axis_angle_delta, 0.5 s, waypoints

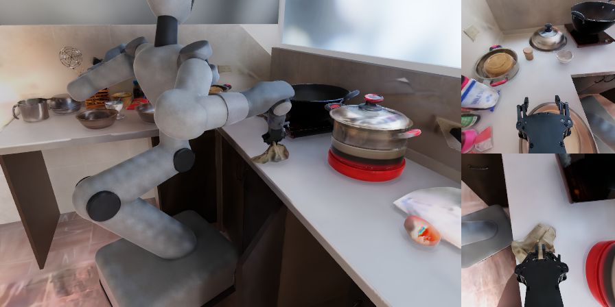R 256 -320 73, 42 42 -80, 86 -46 22, 10. L 254 445 191, 76 -26 -60, -34 -94 -2, 70. Camera -516 -1011 501, 57 71 -42, 78 -63 0

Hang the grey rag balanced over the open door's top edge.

right position: -2.1 -0.4 6.9; rotation: 0.52 0.86 -0.04 8.0; gripper: 0.0
